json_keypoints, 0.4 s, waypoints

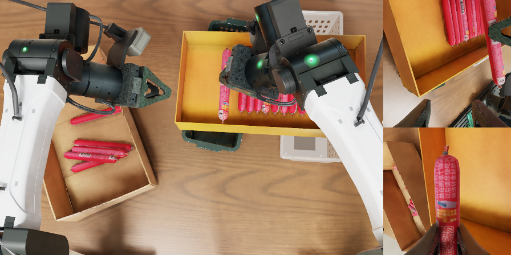R 380 -6 221, 19 57 -80, -11 -79 -60, 16. L 347 116 242, 5 -72 -70, -23 -69 69, 35. Camera 144 -3 875, 21 9 -97, 2 -100 -9
{"right": {"points": [358.0, -74.5, 317.1, 382.3, 8.5, 232.1, 378.3, -19.8, 210.8]}, "left": {"points": [341.0, 202.1, 325.6, 340.9, 97.1, 261.2, 353.9, 135.1, 223.0]}}

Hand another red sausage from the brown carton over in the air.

{"right": {"points": [347.5, -160.0, 342.2, 382.1, -103.2, 241.2, 380.9, -130.5, 229.7]}, "left": {"points": [344.8, 258.3, 308.8, 336.5, 174.1, 219.3, 372.1, 211.2, 198.3]}}
